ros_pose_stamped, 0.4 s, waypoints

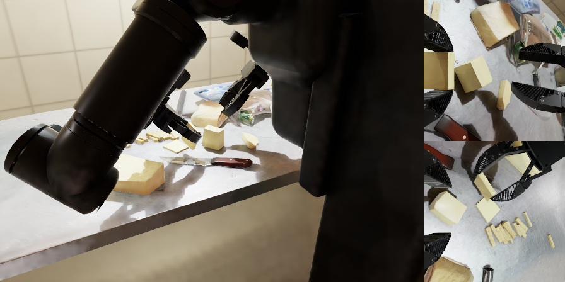R 380 -29 123, 24 59 -77, 93 -37 0, 64. L 367 88 77, 29 -71 -64, -96 -18 -23, 53. Camera -426 426 504, 79 -40 -47, -45 -89 0
right_pose: {position: {x: 0.3803, y: -0.0289, z: 0.1229}, orientation: {x: -0.780, y: -0.526, z: -0.280, w: 0.191}}
right_gripper: {position: 0.0636}
left_pose: {position: {x: 0.3669, y: 0.0877, z: 0.0767}, orientation: {x: 0.666, y: -0.614, z: 0.384, w: 0.179}}
left_gripper: {position: 0.0535}

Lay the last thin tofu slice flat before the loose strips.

right_pose: {position: {x: 0.3744, y: -0.0543, z: 0.1523}, orientation: {x: -0.778, y: -0.526, z: -0.285, w: 0.191}}
right_gripper: {position: 0.0903}
left_pose: {position: {x: 0.3851, y: 0.1230, z: 0.0826}, orientation: {x: 0.544, y: -0.789, z: 0.273, w: 0.078}}
left_gripper: {position: 0.0513}
